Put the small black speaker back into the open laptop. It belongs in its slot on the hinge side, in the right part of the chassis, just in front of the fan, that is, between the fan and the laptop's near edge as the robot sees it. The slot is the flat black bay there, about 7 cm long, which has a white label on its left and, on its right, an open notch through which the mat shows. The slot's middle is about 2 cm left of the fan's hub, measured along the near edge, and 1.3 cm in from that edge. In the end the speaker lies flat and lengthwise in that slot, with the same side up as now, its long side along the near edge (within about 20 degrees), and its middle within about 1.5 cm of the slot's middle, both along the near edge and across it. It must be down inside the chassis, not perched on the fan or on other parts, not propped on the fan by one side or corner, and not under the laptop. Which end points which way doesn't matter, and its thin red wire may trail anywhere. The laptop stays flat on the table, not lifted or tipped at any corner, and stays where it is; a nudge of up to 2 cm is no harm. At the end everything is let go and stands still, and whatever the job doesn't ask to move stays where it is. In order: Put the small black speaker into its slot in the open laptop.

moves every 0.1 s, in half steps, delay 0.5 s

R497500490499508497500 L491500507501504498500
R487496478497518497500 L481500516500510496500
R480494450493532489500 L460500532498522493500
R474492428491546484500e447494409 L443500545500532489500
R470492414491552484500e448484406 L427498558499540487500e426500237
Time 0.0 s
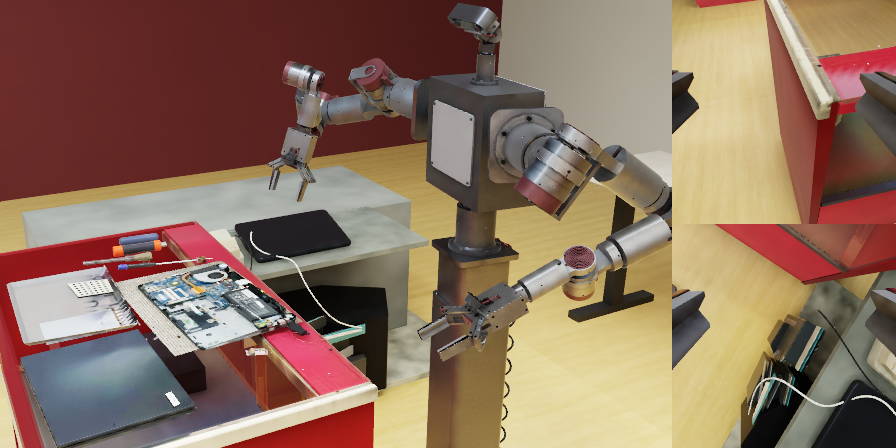C520 R461688813471595491415479549082e480644867 L543689592413538469470507595083e678638641

R467488413491554484500 L417496567499544487500
R468488409490556481500 L414496570497548486500
R472492410490556481500 L413492568499546487500e310434307
R473494413490556481500 L417490563493544485500e301418359
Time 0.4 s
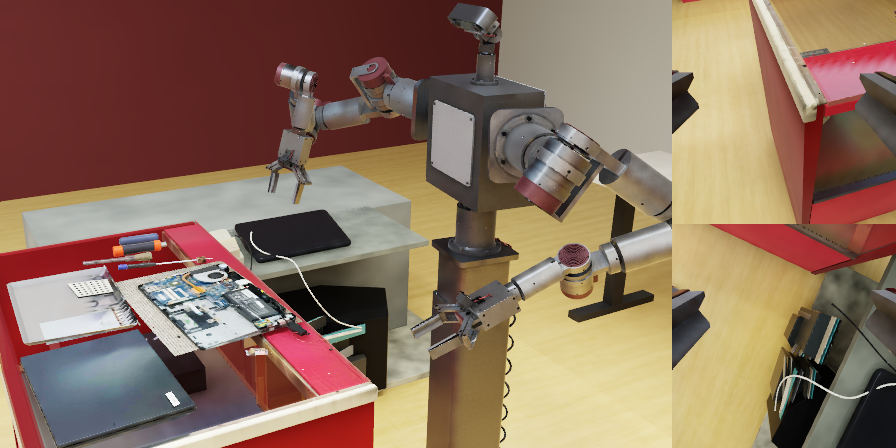C520 R460689807477597494425487565082e475646856 L538689595412542478478506597083e677639621

R472494415490556481500 L419488561489540483500
R472492415487556484500 L419482557485534484493
R472494415483558489500 L413478561486532482493
R473494419481556495489 L411474582489532477491e310546516
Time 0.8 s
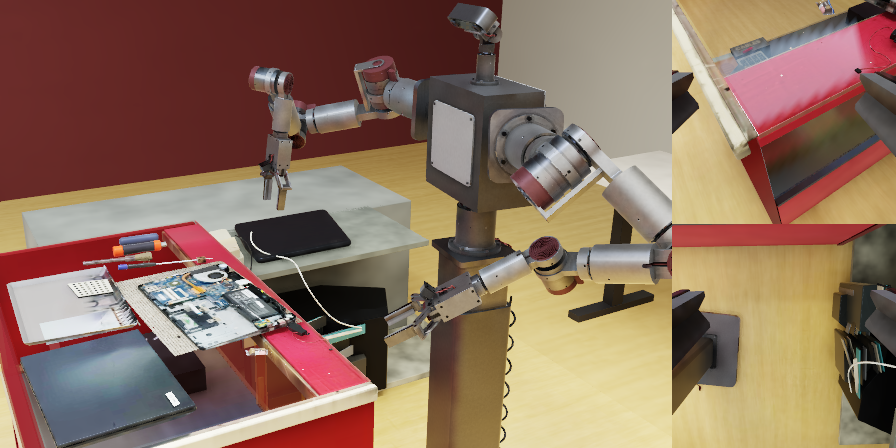C520 R454688789489599495458500591082e468644837 L521689610414551506509503600083e653636574

R472496421480556497489 L411474595488536476495e294536536
R472496421480558497486 L414472604490538475492e292512554
R472496421479558499492 L419470596491534478494
R471498423479556499488 L436482572491530479492
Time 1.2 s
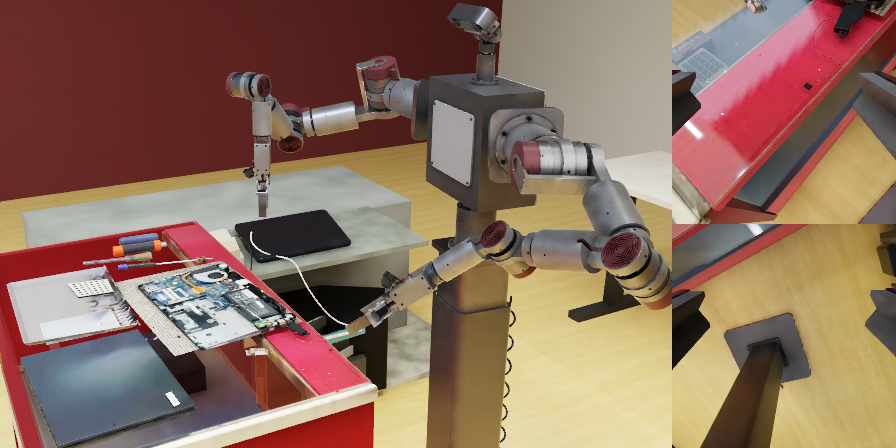C520 R450688771500599489502511599082e466643823 L508691623427564524536505593079e617628557

R474498422477554498492 L450490558491528479495
R474498426479552499489 L458514548494516487493
R475498431482550497493 L458534544499506497500
R482496452487536500494 L480538520
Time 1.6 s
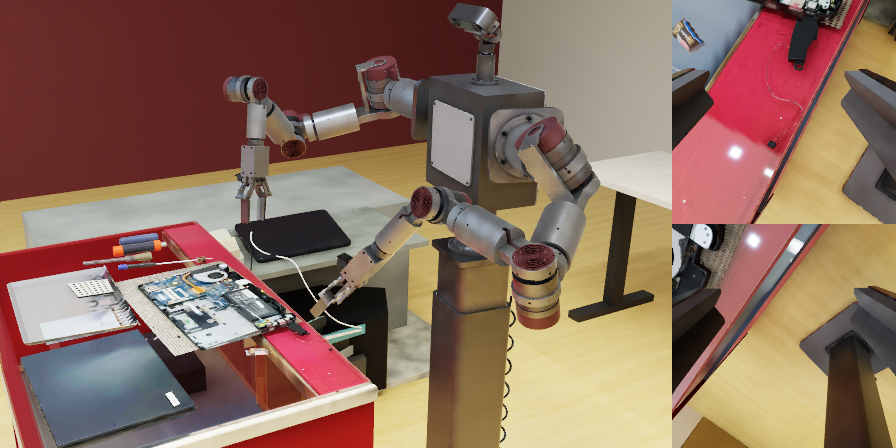C520 R444687754494597476545524586068e469645815 L493690640448579534558503581069e582633564

R487498472493522502500e521512467 L495532502
R490498488496510500500e515508476 L500518494
R494500498 L500508494
R495498502 L498504493
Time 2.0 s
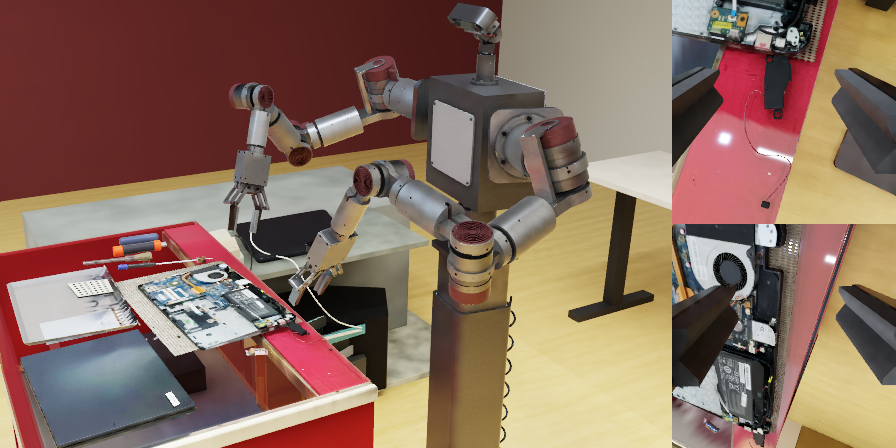C520 R439686737484592465576534556054e473649808 L483691652464586537571499571061e561629576

R492498504 L498502493
R492498504 L498502493
R496498500 L498504493
L498502495
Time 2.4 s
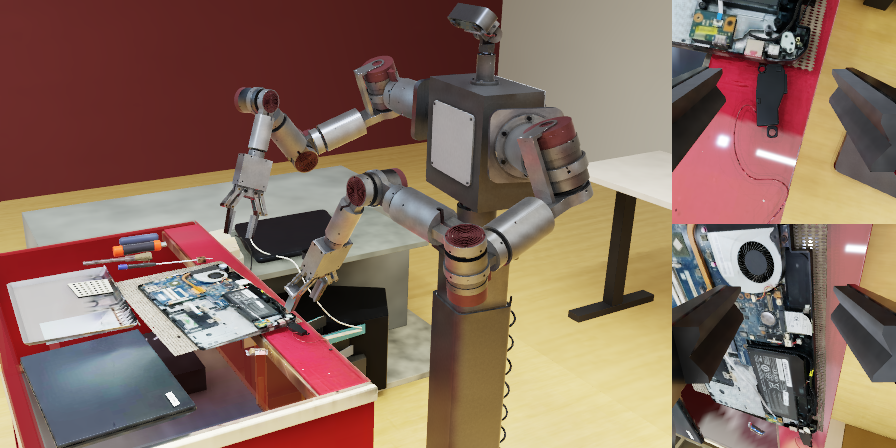C520 R437686731479590463582537543051e477652803 L482696654465586537572499570060e559631578

hold
hold
hold
L500512496500498500489
L498524493500498500489
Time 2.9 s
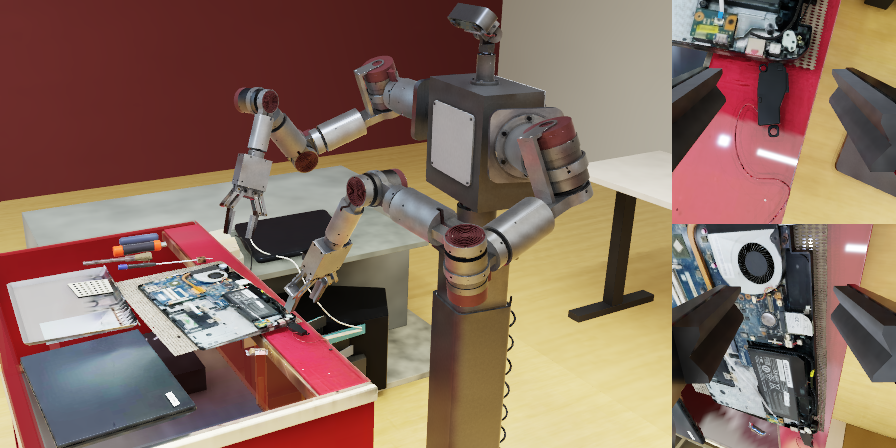C520 R437686731479590463583537543051e477652803 L482696654464586537571499570060e559631578

L499538491499498497477
L497544490501496498482
L498540495500498500490
L500536496
L501528498
L502522501
L502512501
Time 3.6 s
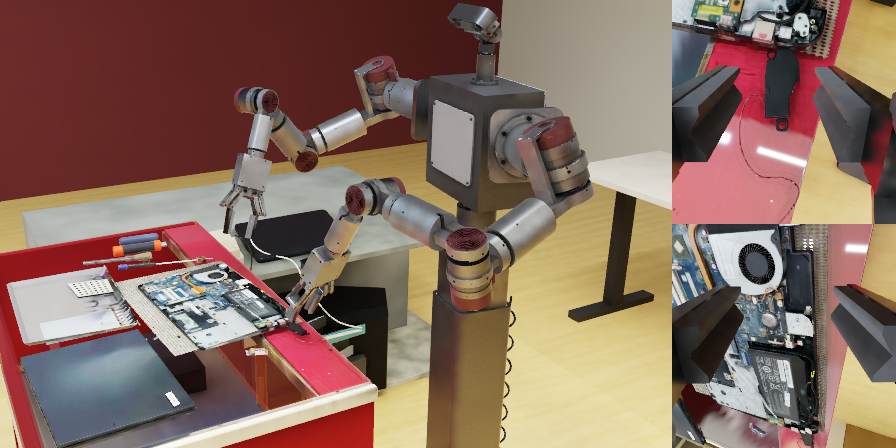C520 R437686731479590463583537543051e477652803 L481702652464586536570499571037e560633578

L502504501
hold
hold
L500504504500500500494
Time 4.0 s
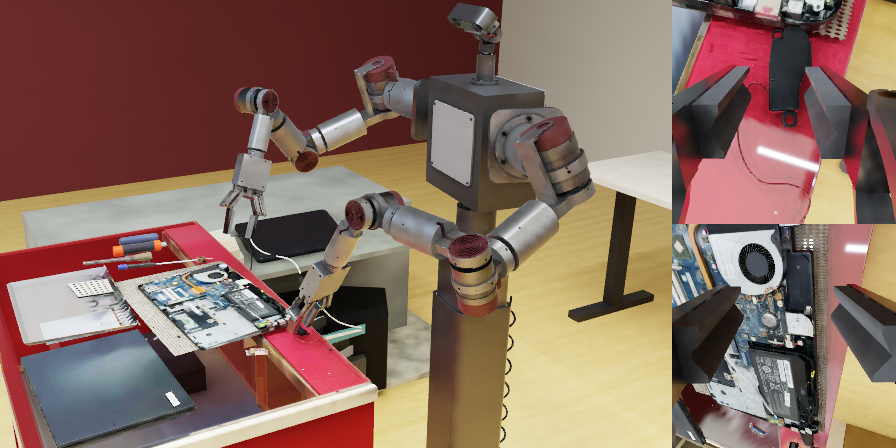C520 R437686731479590463583537543051e477652803 L481709651464586535569500572032e561636578

L502506507500502500494
L500504504500502500470
L499500502500500500473
L500500500500500500482
L500500500500500500482
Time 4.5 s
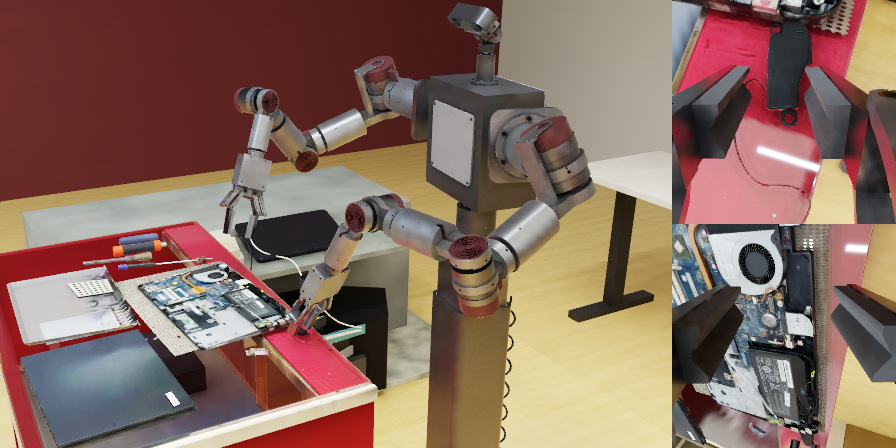C520 R437686731479590463583537543051e477652803 L481710651464586535570500572031e562637579

L499500502500500500482
R505502493 L502482501
R508504484 L503464497499502502490
R518506464e520502463 L489442513493506506490
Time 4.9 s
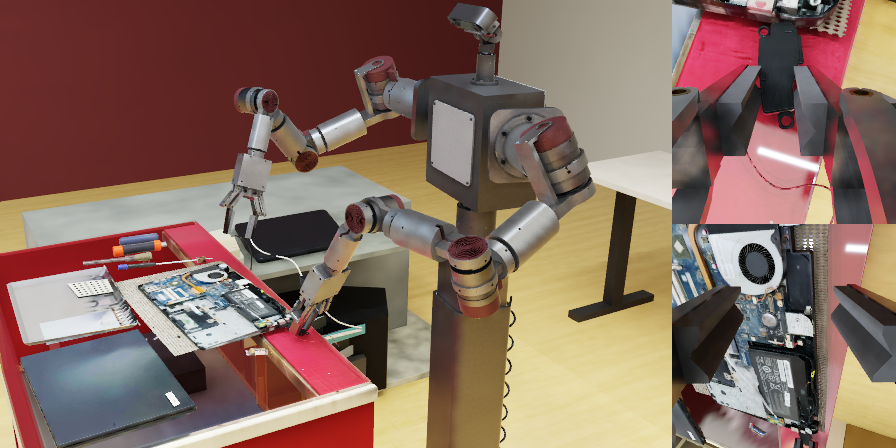C520 R437686731479590463583537543051e477652803 L481710652464586536570500571019e561637579

R526508448e527502450 L476430529488510508490
R537510431501500498492 L449450566484516513490
R541510419501500498492 L430474595481520516490
R538510422500498500492 L425484613478522518490
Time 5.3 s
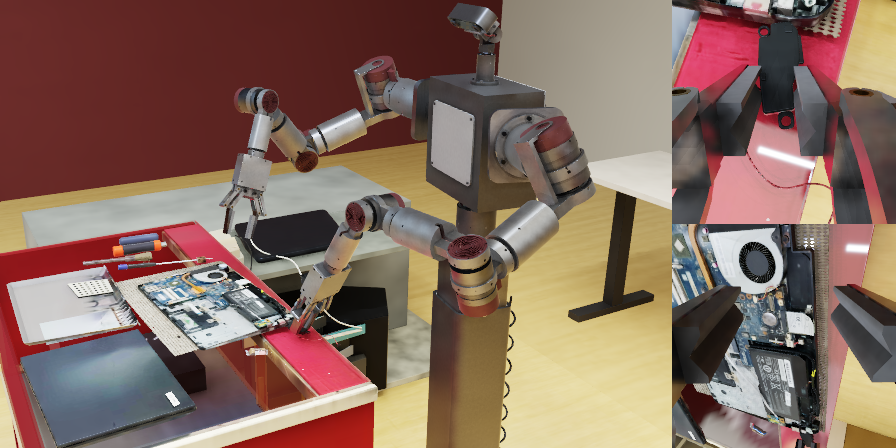C520 R437686731479590463583537543051e477652802 L481708652464586536571500571019e560636580

R534510432 L421486618478522518490e437490632
R526516442e536498456 L425488615480522518490e451492635
R520522446e538500461 L435492615482520514490
R515520461 L452490582488514510490
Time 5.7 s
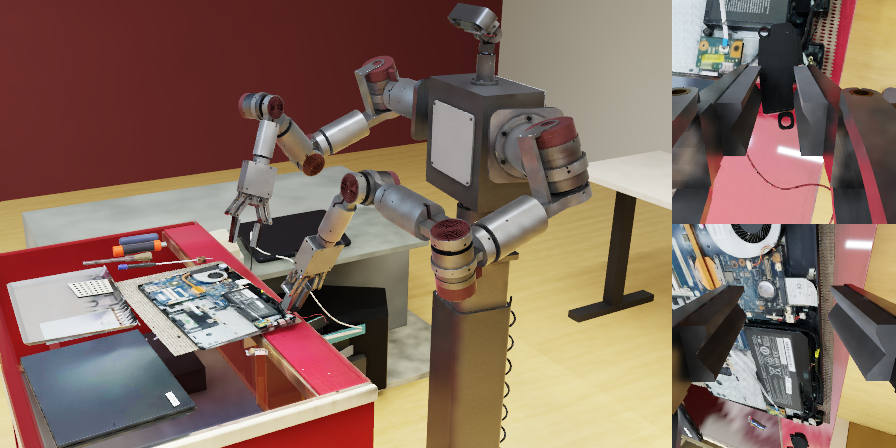C520 R442688719479591463583536542046e482652793 L474698661461587531576511564019e552630588

R508516478 L469490553493508508490
R504508491 L486496525496504505490
R503502497 L498498510
hold
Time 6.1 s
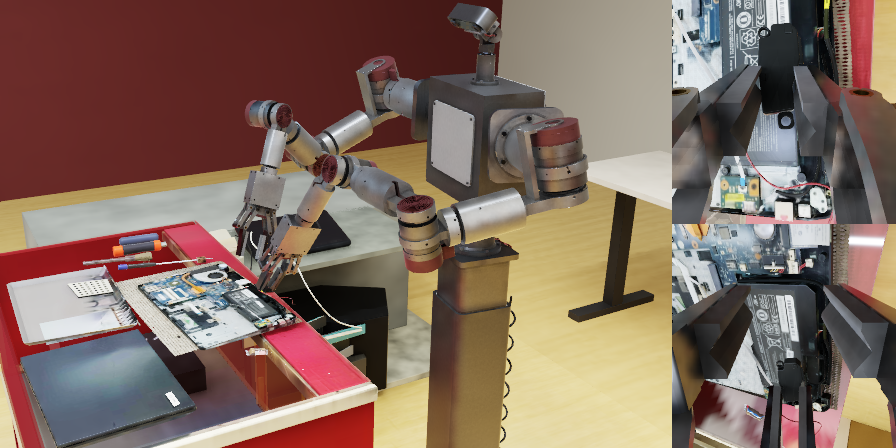C520 R448691706479590463583537542041e487650784 L458697682454586523582531549019e540627612

hold
hold
R498512489503490503500
R494522476506480507500
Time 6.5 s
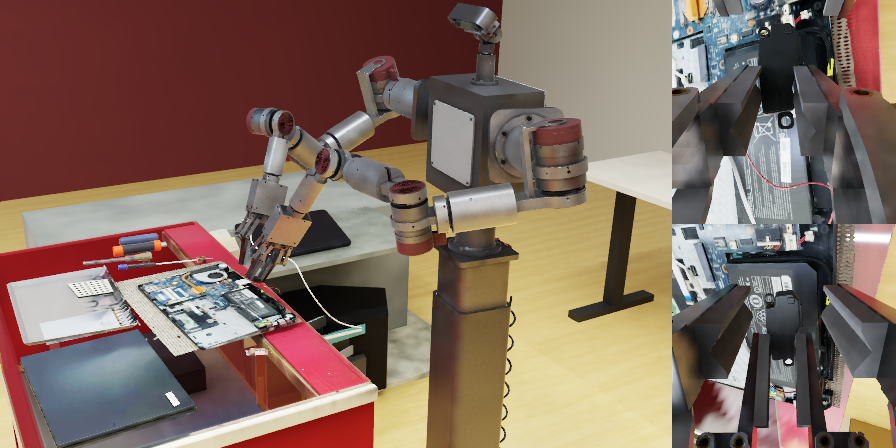C520 R449694701479590463583536543041e490650781 L453696692452585521583537543019e538624625

R497522473503490503500
R500520477
R501512485
R501504496e511502493
Re508504495
hold
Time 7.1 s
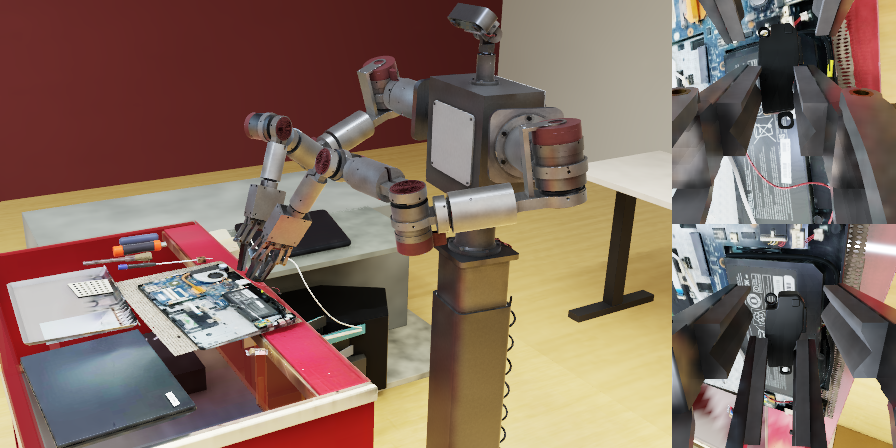C520 R448697699480591464578537550041e490649780 L453696692451585521583537542019e538624625

hold
hold
R502498501
R502496501
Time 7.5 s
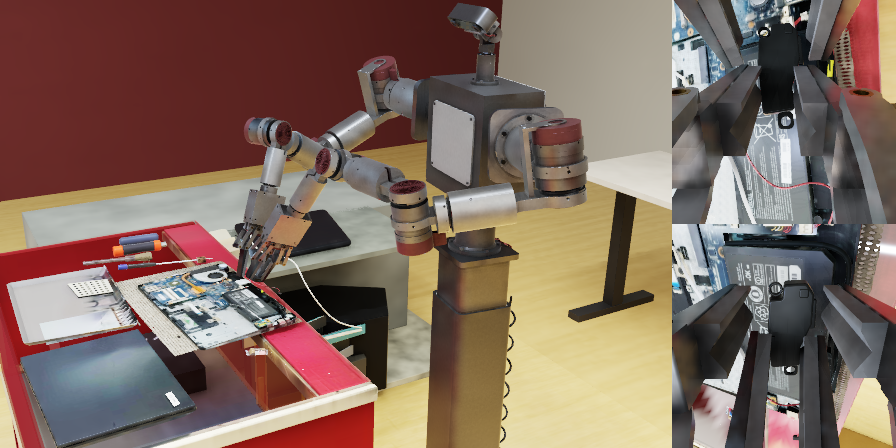C520 R448699696479591464578538550041e492649779 L453696692451585521583537542019e538624625

R502498501500498500460
R502500501500500500460
R500500500500500500474
R500498500500500500476
R500498500500500500476
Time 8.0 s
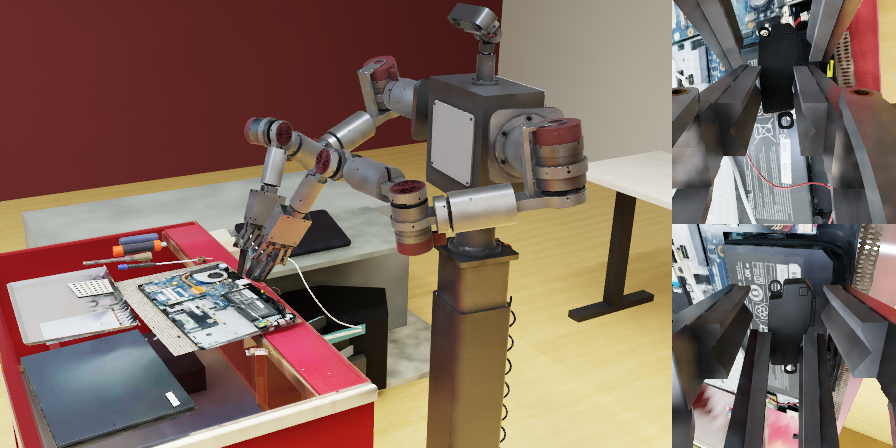C520 R449699696479591463578538550041e492649779 L453696692451585521583537542019e538624625

R500500500500500500476
L500500500500500500514
L499500502500500500514
L500500500500500500511
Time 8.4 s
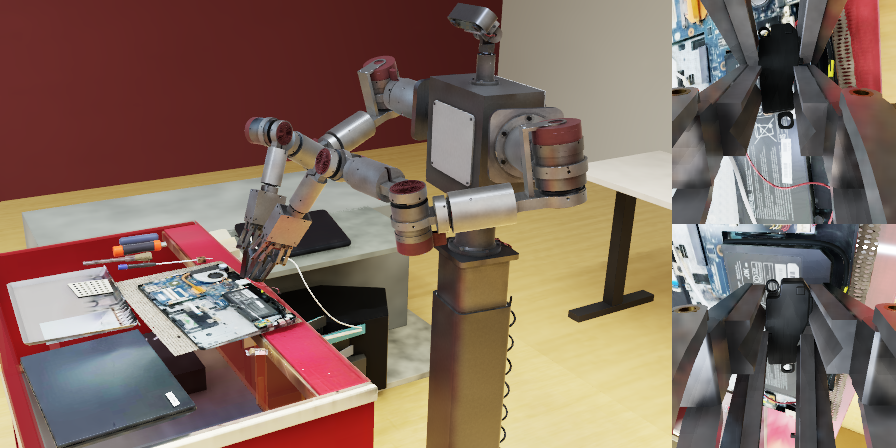C520 R449699696479591463578538550024e492649779 L453696692451585521583537542019e538624625

hold
hold
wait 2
R491500514 L504496495
R481502527 L509492488
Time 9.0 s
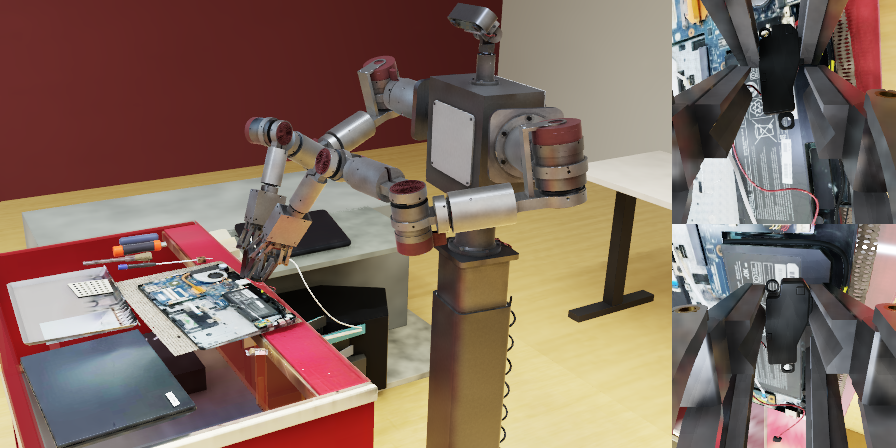C520 R449699696480591464578538550024e492649779 L453696692451585521583537542031e538624625

R466498558505500498490 L519482471
R452490582511500493490 L530476454
R444480598515500489490e458464516 L536476443
R442472604520498486490e473448492 L542478441
R455490579515500489490 L538480444
R474510552510502491490 L534482449
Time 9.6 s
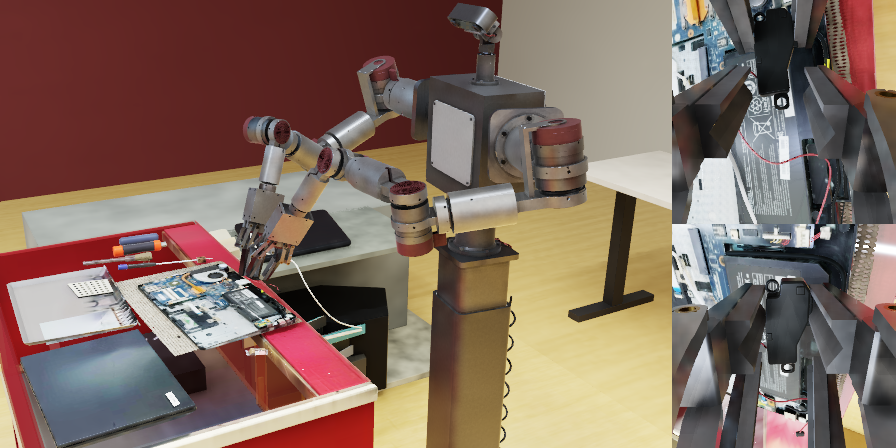C520 R447699700480591464578537551024e490649780 L455695691451585522583537542031e538624622

R484528530506502496490 L524488464
R497536507 L513494477
R503524499 L506498489
R502508501 L501500496
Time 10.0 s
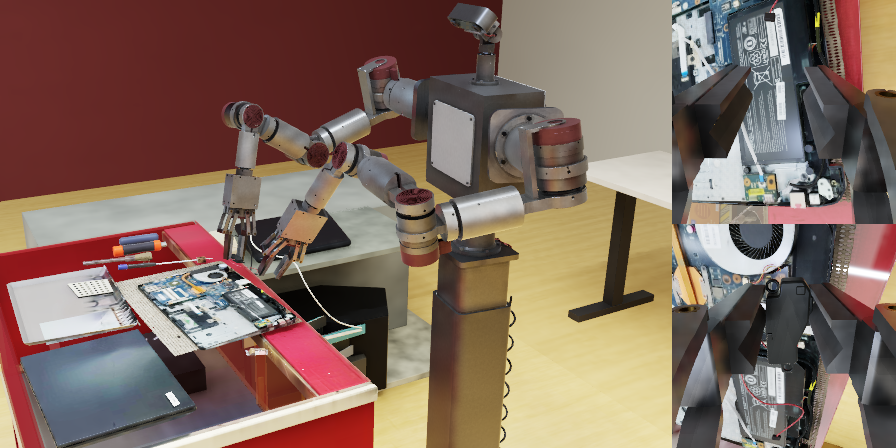C520 R435695720488596475579525556024e484643782 L463689681451585522583537541031e540624609

hold
hold
hold
R504512500
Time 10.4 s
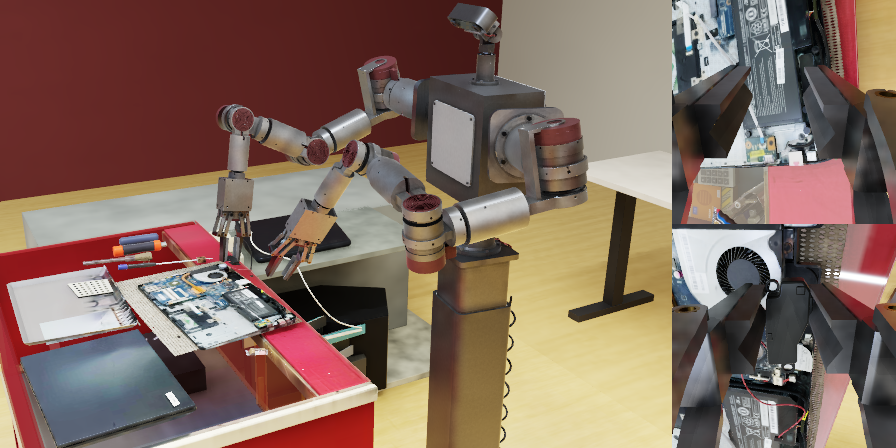C520 R432700726490597479580520556024e485642782 L467687674451585522583537542031e542624602

R508526501
R507528503
R506526502
R502522501
R502520501
R500510500
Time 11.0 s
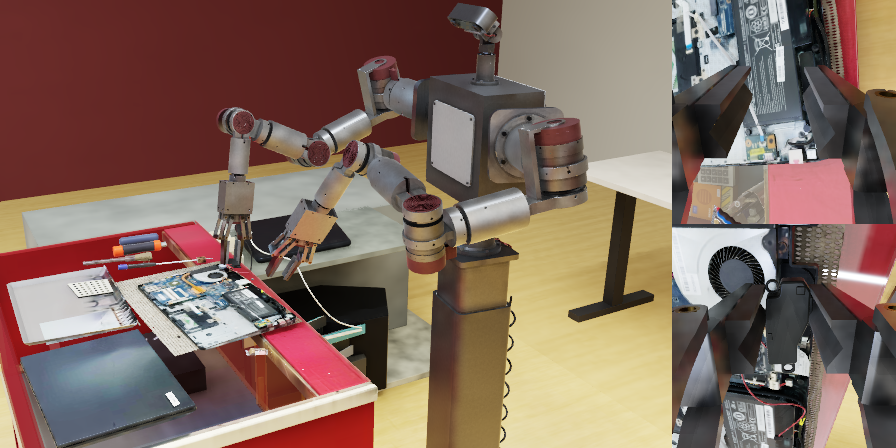C520 R433702726491597479580520556024e485643782 L467687674451585521583537542031e542624602

hold
hold
hold
R500500500500498500514
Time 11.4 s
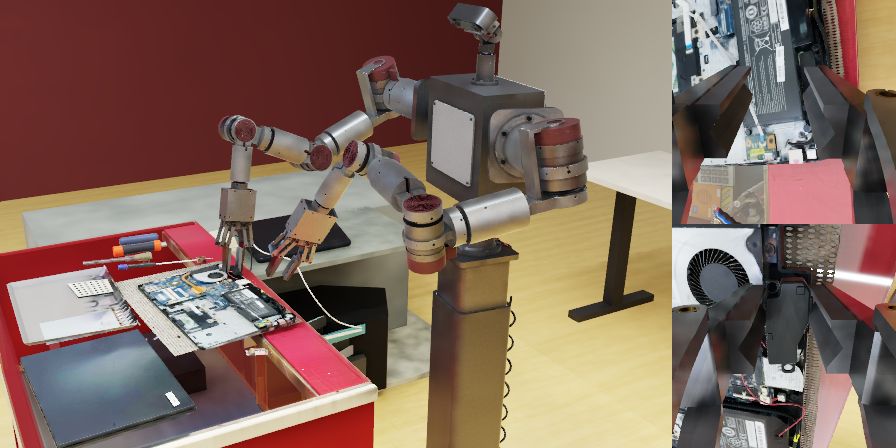C520 R434707726490597478580520556024e487646783 L467687674451585521583537542031e542624602

R500500500500498500510
R500500500500500500507
hold
hold
hold
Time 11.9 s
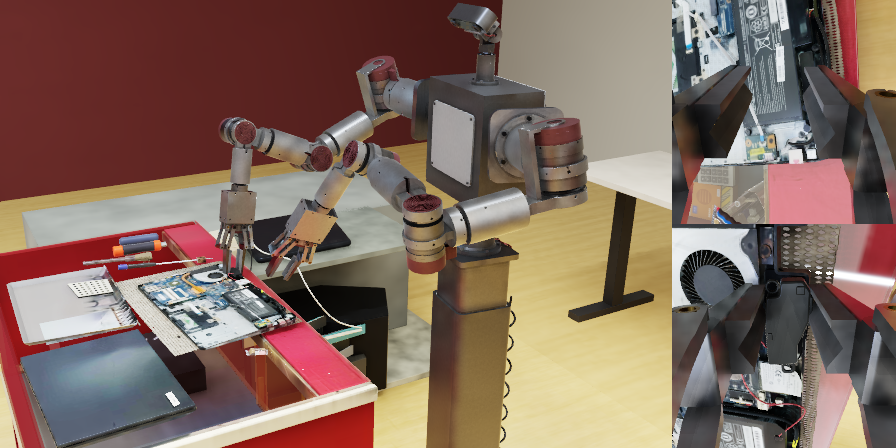C520 R434708726491597479580520556025e487647783 L467687674451585521583537542031e542624602

R500482500
R500464500
R503442514499500502511
R507428528499500502511
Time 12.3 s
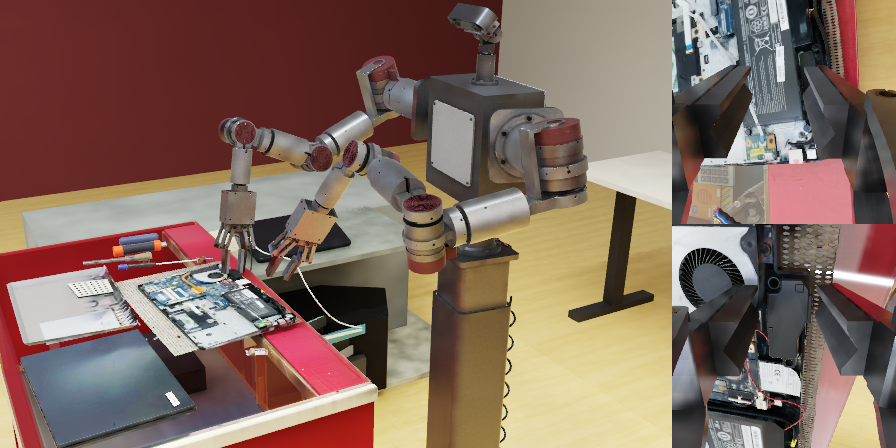C520 R434708726491597479580520556033e487647783 L467687674451585521583537542031e542624602

R507442528500500500513
R504458523500500500507
R502480511
R499494502
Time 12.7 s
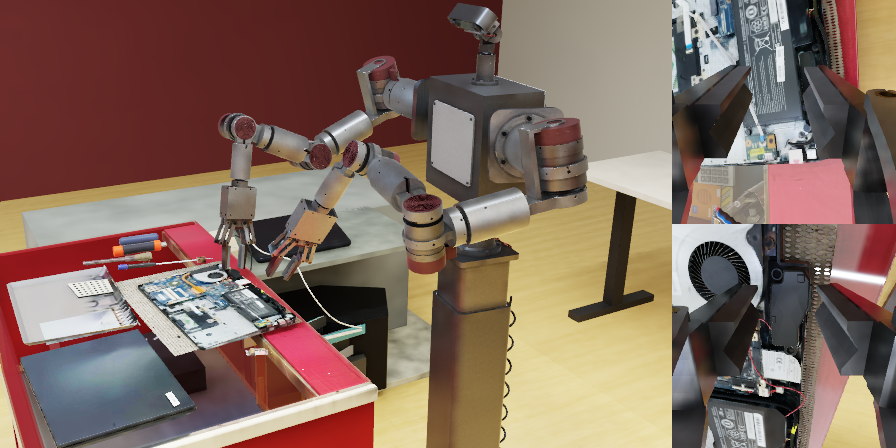C520 R435703726491597478580520557035e486645783 L467687674451585521583537542031e542624602

hold
hold
hold
hold
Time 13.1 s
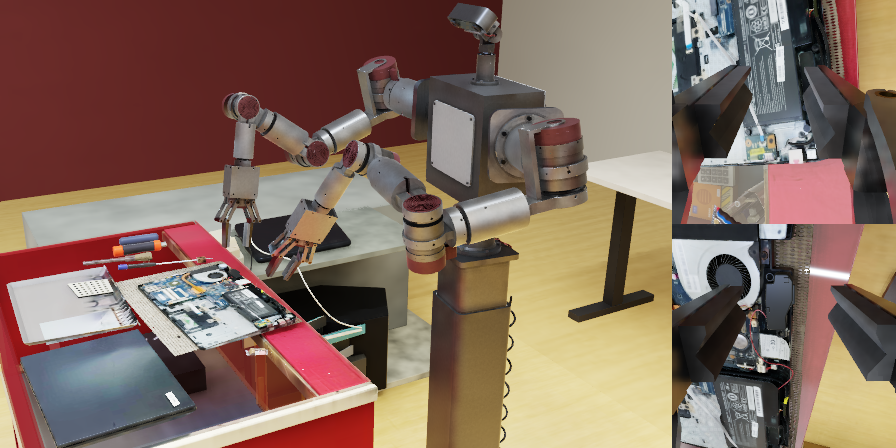C520 R436693732491597479580520557048e484643783 L467687674451585521583537542031e542624602

hold
hold
hold
hold
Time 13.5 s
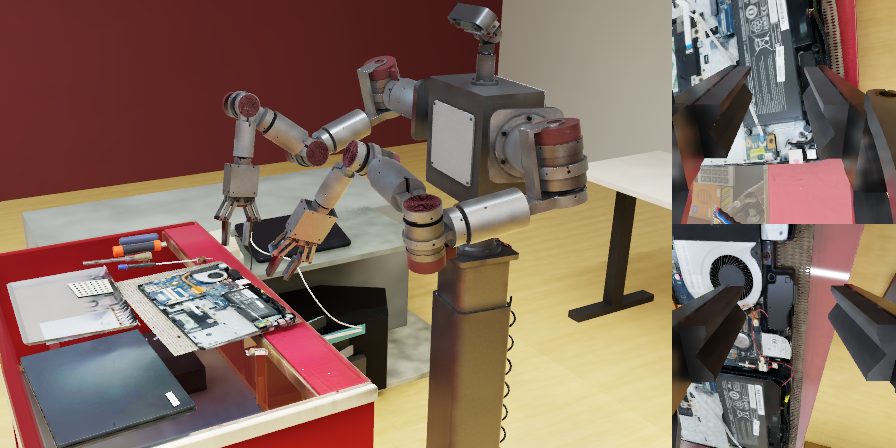C520 R436692732490597479580520556048e484643783 L467687674451585521583537542031e542624602

hold
hold
hold
hold
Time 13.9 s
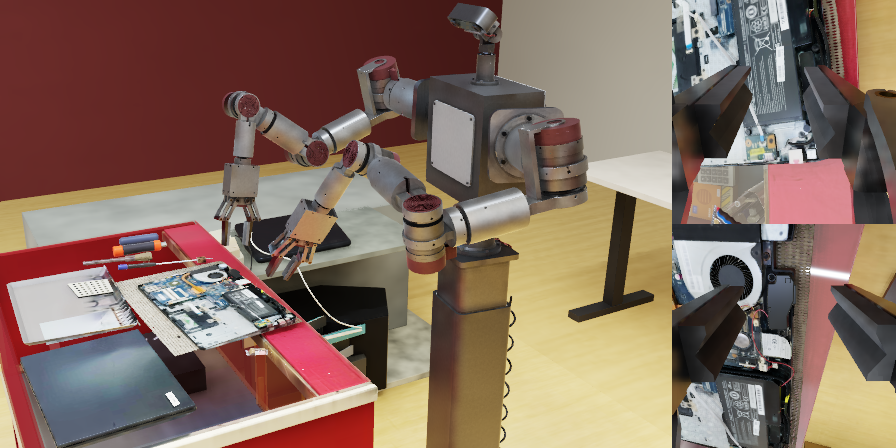C520 R436692732490597479580520556048e484643783 L467687674451585521583537542031e542624602

hold
hold
hold
hold
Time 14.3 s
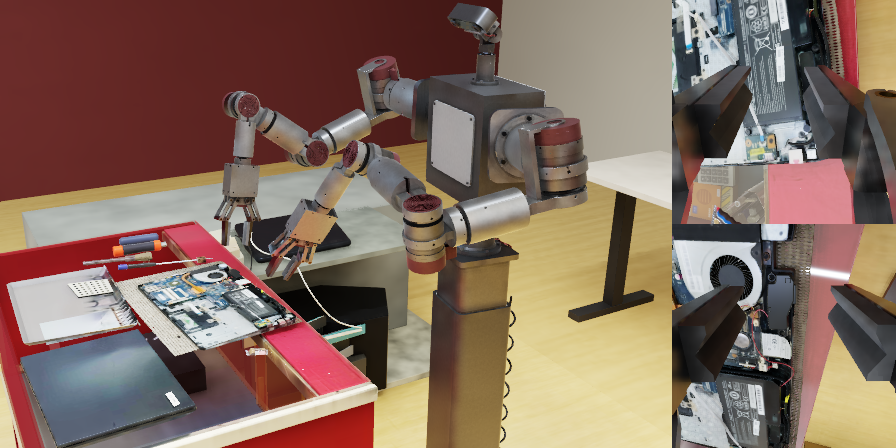C520 R436692732490597479580520556048e484643783 L467687674451585521583537542031e542624602

done
